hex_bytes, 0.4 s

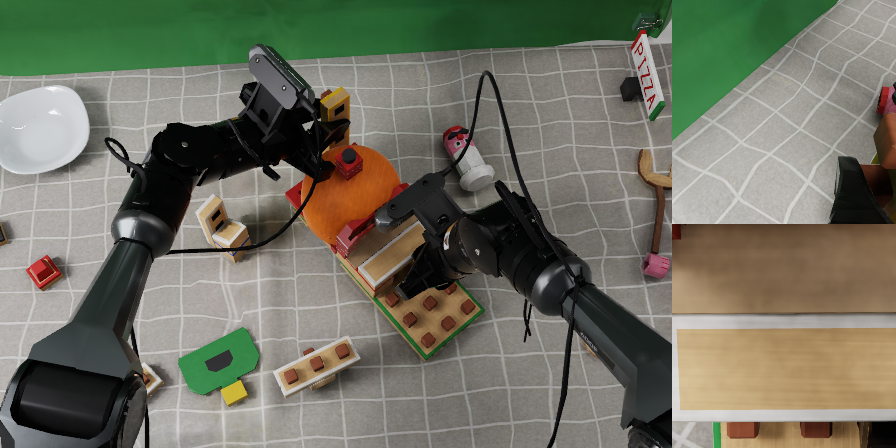R 115 894 319, -17 96 21, 77 0 63, 13. L -7 799 463, 69 49 53, 63 -5 -78, 27. Camera 929, 0 92 38, 100 0 0

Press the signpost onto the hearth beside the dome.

8008078007EE7FB80FFFF7F881A81684880481CDF7
